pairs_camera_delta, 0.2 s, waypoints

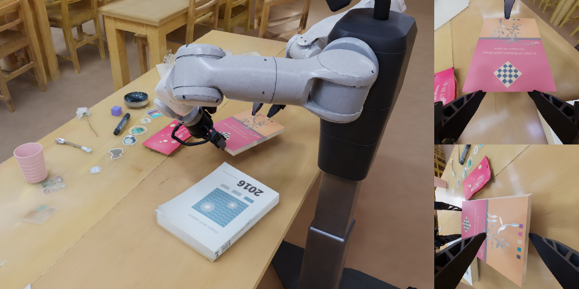R 152 -98 1443, -53 79 30, 62 12 78, 82. L -11 -9 1350, 44 47 76, 63 44 -64, 82. Camera 829, 0 -82 -57

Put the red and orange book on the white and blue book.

R: position x=-21 y=+12 z=-37 rotation rx=-0.5 ry=-2.7 rz=-0.7 grip=-2 | L: position x=-6 y=+8 z=-26 rotation rx=+0.5 ry=+0.6 rz=-0.6
